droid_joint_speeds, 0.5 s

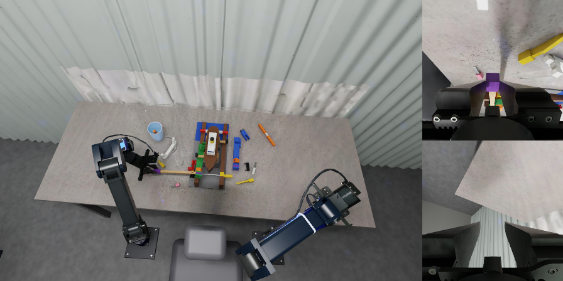R joints -57 52 50 -50 0 0, 138 -469 315, 32 -51 -80, 84 55 -1, 37. L joints 21 130 76 -55 34 116, 319 273 80, -10 -62 -78, 99 -3 -11, 20. Camera -82 -27 1173, 47 2 -88, 4 -100 0

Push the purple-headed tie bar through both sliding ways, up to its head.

[0.00, 0.00, 0.00, 0.00, 0.00, 0.00, 0.55, 0.00, 0.00, 0.00, 0.00, 0.00, 0.00, 1.00]
